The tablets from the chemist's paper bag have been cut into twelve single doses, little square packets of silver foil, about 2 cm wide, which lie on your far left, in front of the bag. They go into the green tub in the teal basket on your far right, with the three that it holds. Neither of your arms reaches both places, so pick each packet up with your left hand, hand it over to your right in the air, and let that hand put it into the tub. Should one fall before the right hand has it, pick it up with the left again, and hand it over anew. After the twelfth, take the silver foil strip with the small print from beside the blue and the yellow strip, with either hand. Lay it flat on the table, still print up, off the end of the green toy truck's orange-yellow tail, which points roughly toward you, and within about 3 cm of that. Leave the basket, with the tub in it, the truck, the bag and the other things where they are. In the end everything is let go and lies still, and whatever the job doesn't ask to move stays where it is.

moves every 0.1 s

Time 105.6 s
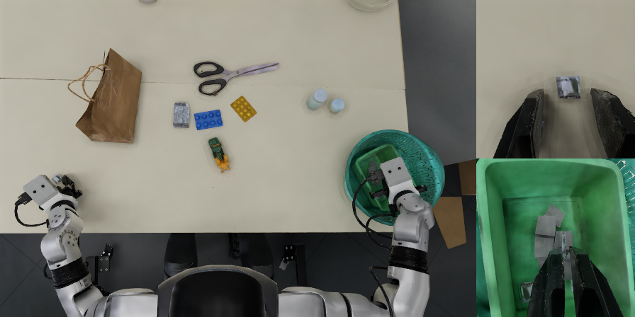C580 R604701275510584553589468534003e581651210 L397712270455566560579499561036e433680202

R500508497497501498498 L500504502
R500502499499500499520 L501502502500501501475
R499501500499500499520 L502501502500501500475
R500500501500499499514 L502501502500501500486
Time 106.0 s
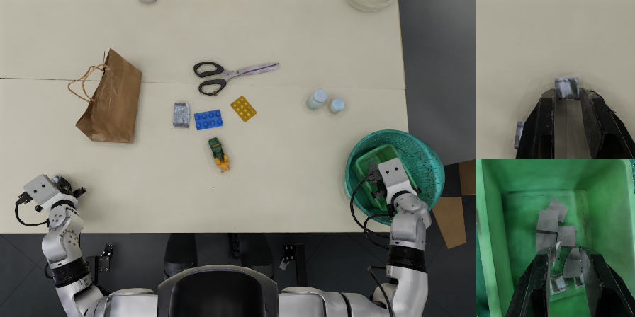C580 R604702274511585552589468533020e581652210 L397712270455565561580499560018e433680202

L502501501500501500494
L501501501500500500494
L501501501500500500494
L501501501500500500504
